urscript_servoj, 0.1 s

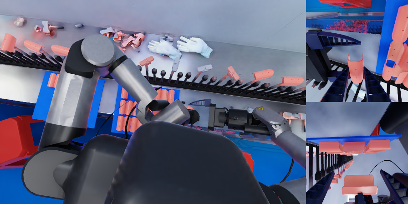R joints -39 -74 77 -90 13 -54 136, 241 -133 100, -8 91 -41, -100 -9 1, 99. L joints -97 27 -92 -125 -130 -64 -50, 237 -116 134, 24 -37 -89, -7 91 -40, 30. Camera 122 20 864, 18 4 -98, 23 -97 0
servoj([-0.6891, -1.2981, 1.3499, -1.5762, 0.2193, -0.9505, 2.3654]) # right
rq_move(7) # right
servoj([-1.6980, 0.4643, -1.6047, -2.1885, -2.2735, -1.1209, -0.8645]) # left
rq_move(180) # left

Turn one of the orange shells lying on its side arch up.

servoj([-0.7244, -1.3021, 1.4003, -1.5762, 0.1821, -0.9462, 2.3375]) # right
servoj([-1.7017, 0.4754, -1.6024, -2.1953, -2.2690, -1.1244, -0.8645]) # left
rq_move(191) # left
